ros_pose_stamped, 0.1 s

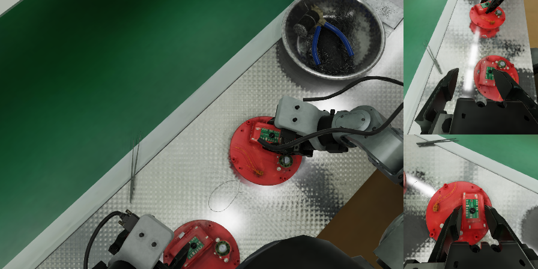R 214 -225 31, 60 38 -71, 53 -85 0, 39. L 207 20 62, 11 -72 -68, -99 -17 2, 64. Camera 126 24 729, 23 -22 -95, -68 -73 0
right_pose: {position: {x: 0.2137, y: -0.2252, z: 0.0314}, orientation: {x: -0.888, y: -0.255, z: -0.367, w: 0.106}}
right_gripper: {position: 0.0391}
left_pose: {position: {x: 0.2070, y: 0.0203, z: 0.0619}, orientation: {x: 0.704, y: -0.589, z: 0.298, w: 0.264}}
left_gripper: {position: 0.0641}

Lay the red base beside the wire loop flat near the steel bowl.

right_pose: {position: {x: 0.2012, y: -0.2405, z: 0.0292}, orientation: {x: -0.875, y: -0.298, z: -0.361, w: 0.124}}
right_gripper: {position: 0.0000}
left_pose: {position: {x: 0.2196, y: 0.0196, z: 0.0602}, orientation: {x: 0.718, y: -0.571, z: 0.304, w: 0.256}}
left_gripper: {position: 0.0639}
